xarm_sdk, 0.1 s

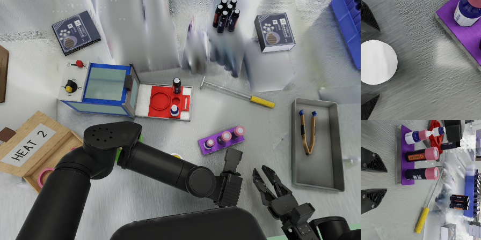R 185 -290 81, 86 25 -44, 27 -96 0, 29. L 135 -129 13, 0 0 -100, -38 -93 0, 98. Camera 176 -2 830, 27 -1 -96, -5 -100 0
right.set_servo_cartesian([184.6, -290.4, 80.8, -179.4, -63.9, 15.3])
right.set_gripper_position(226)
left.set_servo_cartesian([135.4, -129.0, 13.3, 179.8, 0.0, -22.2])
left.set_gripper_position(772)

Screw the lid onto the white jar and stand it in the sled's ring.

right.set_servo_cartesian([184.6, -290.4, 80.8, -179.3, -64.0, 15.3])
right.set_gripper_position(239)
left.set_servo_cartesian([134.4, -127.8, 9.9, 179.8, 0.0, -22.2])
left.set_gripper_position(454)
